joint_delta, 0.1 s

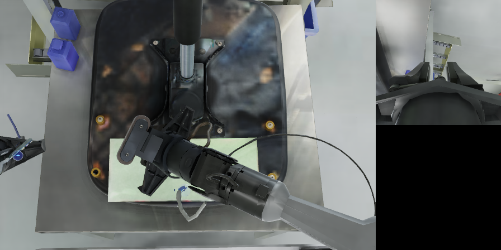R joints 63 91 -73 -14 37 4, 240 72 153, 44 48 -76, -86 47 -20, 24. L joints 8 59 -46 2 53 -2, 244 337 130, 48 10 -87, -18 98 1, 23. Camera 27 3 919, 30 0 -95, -2 -100 0

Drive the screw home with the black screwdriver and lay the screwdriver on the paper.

R482515477531614434476 L500500500500500500501
